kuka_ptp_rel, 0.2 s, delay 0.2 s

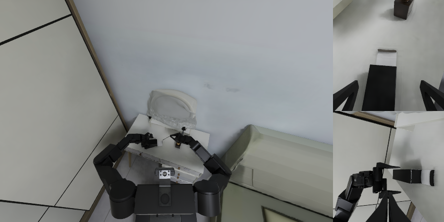R joints -33 32 42 -99 -116 -22 31, 477 -50 182, 42 86 -30, 6 -35 -93, 1. L joints 52 -39 -68 73 47 -48 -23, 474 118 81, 14 -72 -68, -99 -16 -3, 88. Camera -78 -11 1206, 63 0 -78, -1 -100 -1

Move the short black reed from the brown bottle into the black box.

R: PTP_REL {A1 1.65, A2 -1.36, A3 -2.47, A4 -0.42, A5 0.74, A6 -1.49, A7 0.11}
R: GRIP(0.0)
L: PTP_REL {A1 1.14, A2 0.52, A3 -0.28, A4 -2.66, A5 -0.81, A6 -3.19, A7 0.60}
L: GRIP(88.2)
